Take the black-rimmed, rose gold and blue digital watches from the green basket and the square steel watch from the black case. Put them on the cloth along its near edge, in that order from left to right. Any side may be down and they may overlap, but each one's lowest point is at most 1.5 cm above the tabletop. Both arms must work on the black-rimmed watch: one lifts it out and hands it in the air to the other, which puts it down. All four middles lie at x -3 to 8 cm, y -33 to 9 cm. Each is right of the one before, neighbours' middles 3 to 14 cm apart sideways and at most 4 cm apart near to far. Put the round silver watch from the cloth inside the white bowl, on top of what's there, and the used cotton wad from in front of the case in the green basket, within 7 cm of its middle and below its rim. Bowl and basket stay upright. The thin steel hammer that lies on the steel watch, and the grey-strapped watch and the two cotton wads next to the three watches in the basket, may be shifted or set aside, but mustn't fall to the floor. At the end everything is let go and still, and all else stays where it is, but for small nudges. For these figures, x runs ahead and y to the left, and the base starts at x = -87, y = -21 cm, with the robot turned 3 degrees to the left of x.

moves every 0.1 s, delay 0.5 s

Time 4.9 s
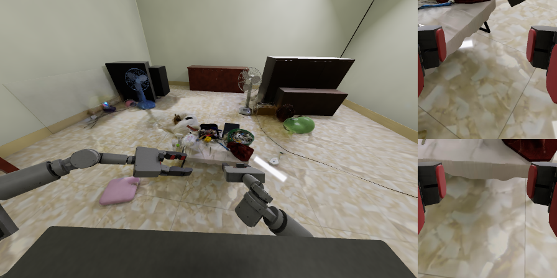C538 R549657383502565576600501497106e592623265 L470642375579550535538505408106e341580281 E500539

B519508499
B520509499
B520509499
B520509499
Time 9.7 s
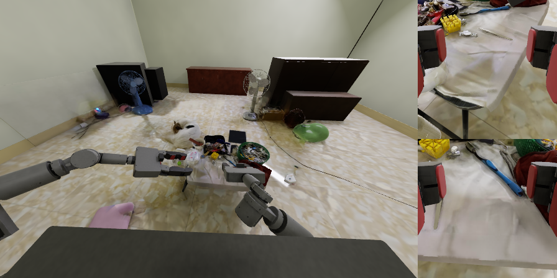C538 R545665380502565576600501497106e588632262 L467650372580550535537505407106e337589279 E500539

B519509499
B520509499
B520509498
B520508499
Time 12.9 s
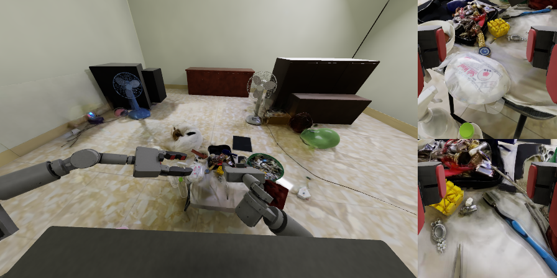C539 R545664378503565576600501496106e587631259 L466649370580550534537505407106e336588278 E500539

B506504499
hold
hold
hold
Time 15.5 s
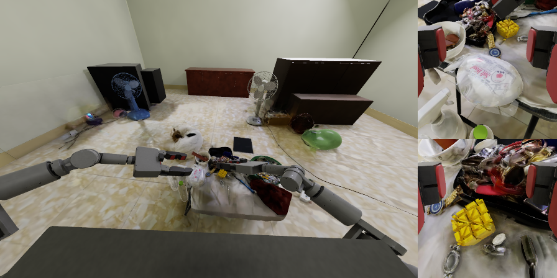C539 R532672392442558558581536546106e632618269 L466647372580550534537504407106e335585280 E500539

R493499512500508500500
R493499512500510500500
R492500511501510500500
R494500512501510500500
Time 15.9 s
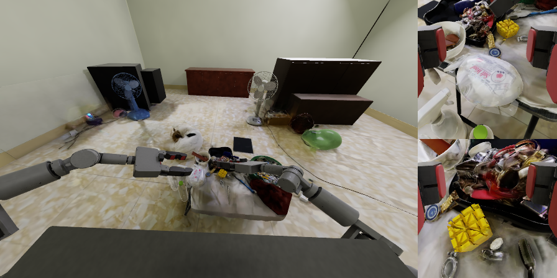C539 R532672394446558561584536541106e629619269 L466647372580550534537504407106e335585280 E500539

R492500512500510500500
R492499512500511500500
R492499513500511500500
R492499511500509500500
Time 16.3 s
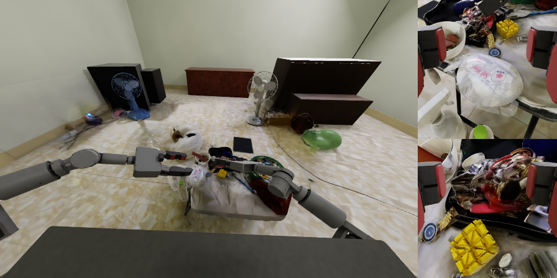C539 R530672400454558568588536529106e621622270 L466647372580550534537504407106e335585280 E500539

R493498510500508500500
R496498507500506500500
R496499504500504500500
R498499502
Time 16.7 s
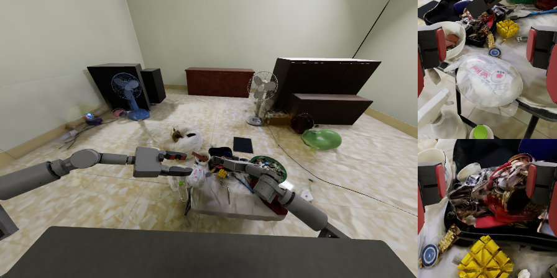C539 R526673404465558574592536516106e607625269 L466647372580550534537504407106e335585280 E500539

Re504498503
R500493500e507497506
R501488501
R503486499502497499500
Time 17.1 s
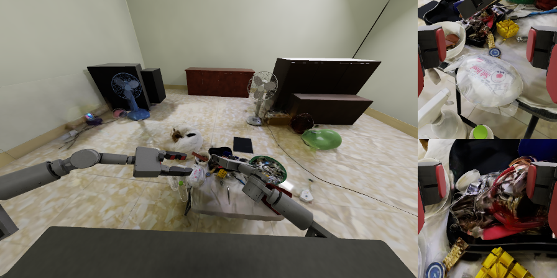C539 R524673408473558576593536506106e598625270 L466647372580550534537504407106e335585280 E500539

R506483498503495498500
R513492497506489495500
R517501496508484493500
R522505496509482492500
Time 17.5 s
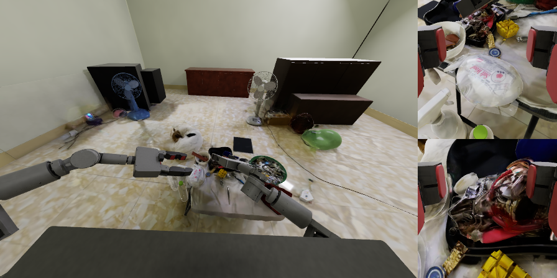C539 R525672408474558577593536504106e599624272 L466647372580550534537504407106e335585280 E500539

R523506496510482491500
R521505495510482491500
R522505495510482492500
R518504496508484494500
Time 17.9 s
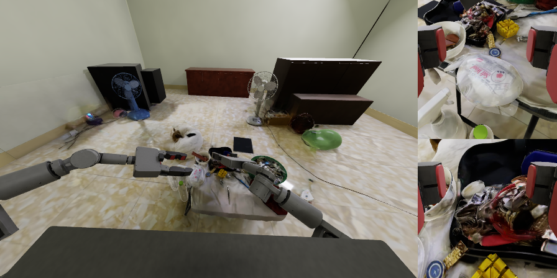C539 R527666407467554577593530520106e608623271 L466647372580550534537504407106e335585280 E500539

R514500498507486495500
R512502499505491496500
R505500498503495498500
R502499500502498499500e508486507
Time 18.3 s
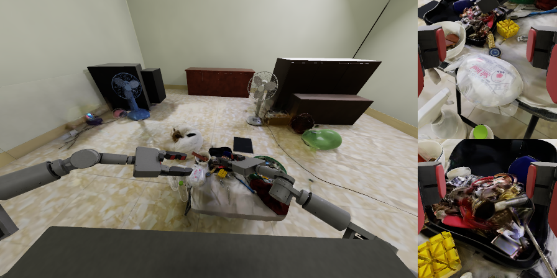C539 R536669405453550573587513547106e630618269 L466647372580550534537504407106e335585280 E500539

Re505491505
hold
hold
hold
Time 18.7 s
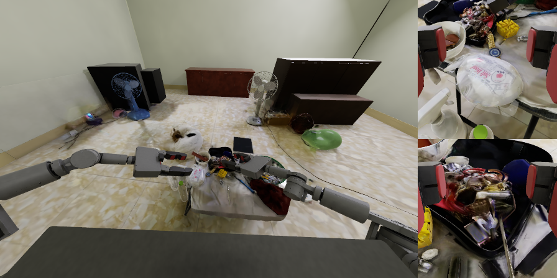C539 R543671404445548569579501562106e644607272 L466647372580550534537504407106e335585280 E500539

hold
hold
hold
hold
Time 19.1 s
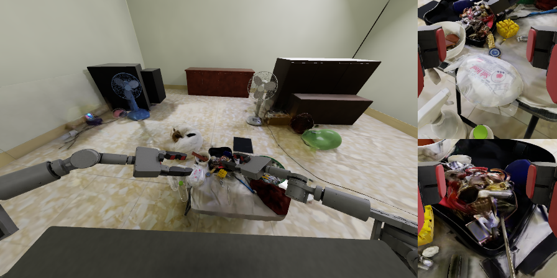C539 R542671403444547568577500563106e645604273 L466647372580550534537504407106e335585280 E500539

hold
R503500501501499498500
R505499502502498497500
R510498505504496494500
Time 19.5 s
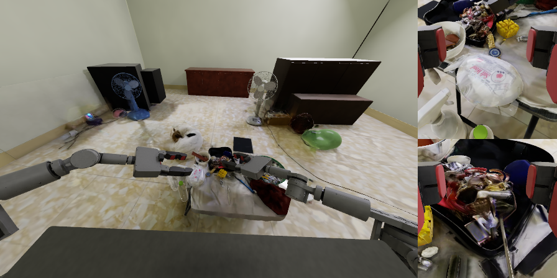C539 R542671403444547568578501563106e645604274 L466647372580550534537504407106e335585280 E500539

R513497506505495491500
R519495510508494488500
R522496511509492486500
R520496510508493488500e508474511
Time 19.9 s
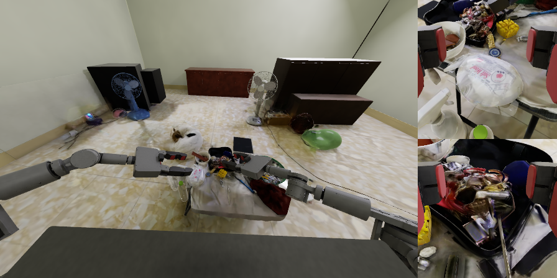C539 R543670403444547568577499564106e646603274 L466647372580550534537504407106e335585280 E500539

R518494510507494490500
R511497505505495492500
R508497505503497495500
R504498502
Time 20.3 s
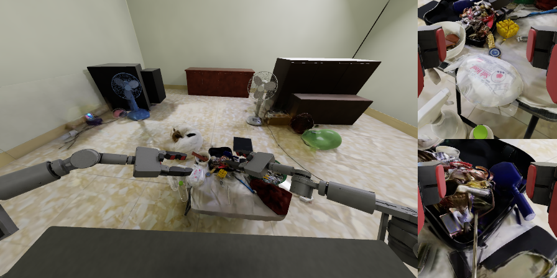C539 R549670406446550568570482569106e649596277 L466647372580550534537504407106e335585280 E500539

R501500500
hold
hold
hold
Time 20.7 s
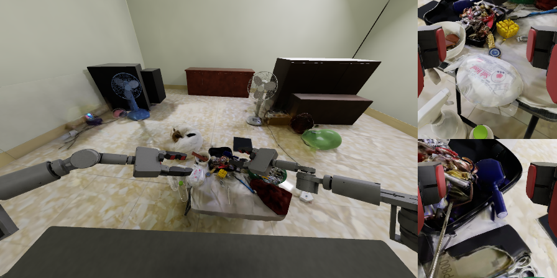C539 R555668409447551568561468572106e651588281 L466647372580550534537504407106e335585280 E500539

R499502498
R499504496
R500506495
R499507496
R499507498
R500506500
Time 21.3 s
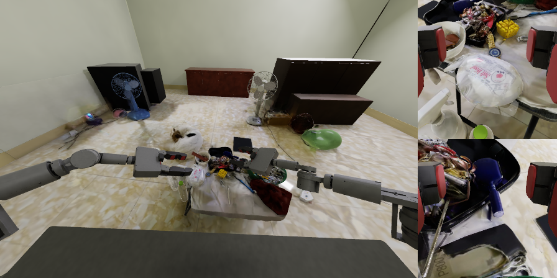C539 R556668409447552568560466573106e652587281 L466647372580550534537504407106e335585280 E500539

R500505501
R500505501
R500503502
R500502502
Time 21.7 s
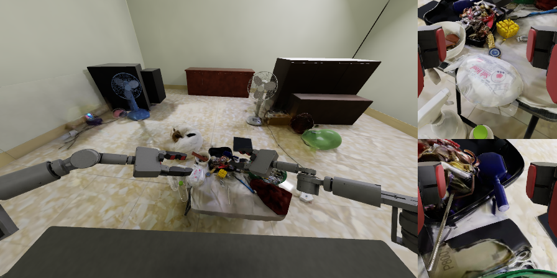C539 R556671408448552567560466573106e652589280 L466647372580550534537504407106e335585280 E500539

R500501503500501500500
R500501504
R501500505500502500500
R502500505500503500500
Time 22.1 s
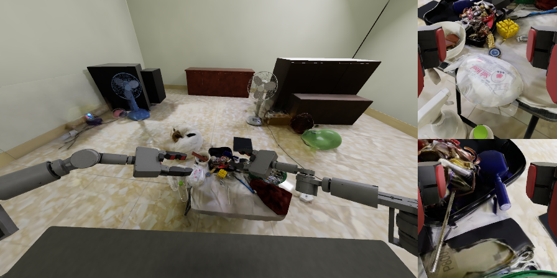C539 R556672408447552568560466572106e651590280 L466647372580550534537504407106e335585280 E500539

R501500504500504500500
R501501503500505500500
R501502501
R500502499
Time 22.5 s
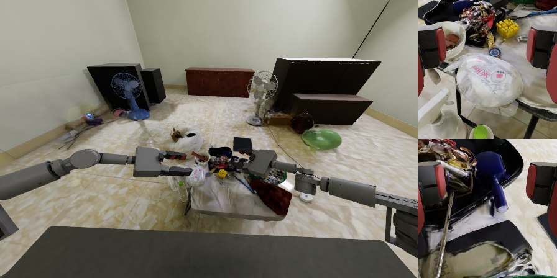C539 R556672410448551568561466572106e650591280 L466647372580550534537504407106e335585280 E500539

hold
hold
hold
R499497500500499500500
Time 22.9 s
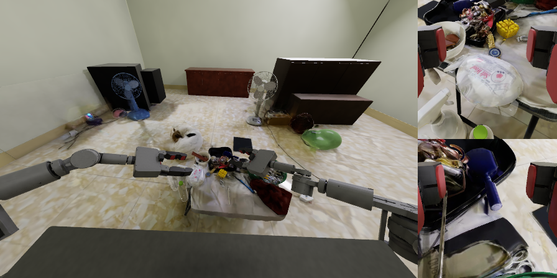C539 R557672412453551571565466568106e648595279 L466647372580550534537504407106e335585280 E500539

R499493500500498500500
R497495495500497500500
R497497492
R497502494500498500500
R498506498500497500500
R499506501
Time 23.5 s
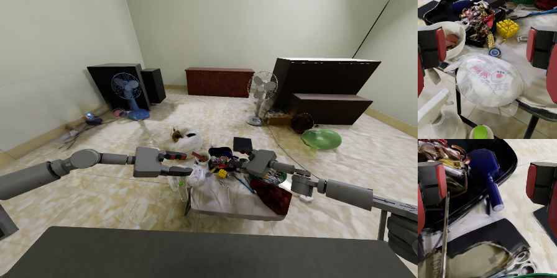C539 R556672411452552571565466568106e648595279 L466647372580550534537504407106e335585280 E500539

R500506501
R500503501
hold
hold
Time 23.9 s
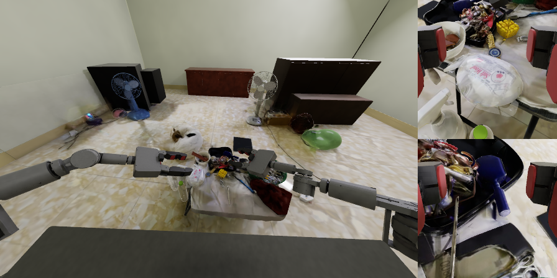C539 R554672409449551569562467571106e650593279 L466647372580550534537504407106e335585280 E500539

hold
hold
R497499505
R494498510
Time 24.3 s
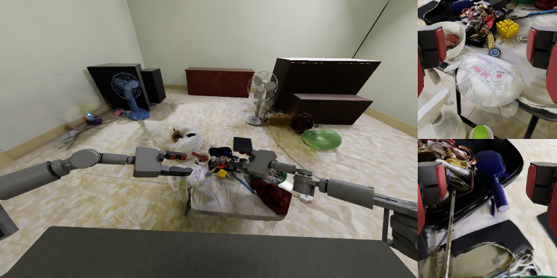C539 R555673410449551569562466571106e649593280 L466647372580550534537504407106e335585280 E500539

R494501509
R495504506
R497505502
R499504499
R500502498
R500500496
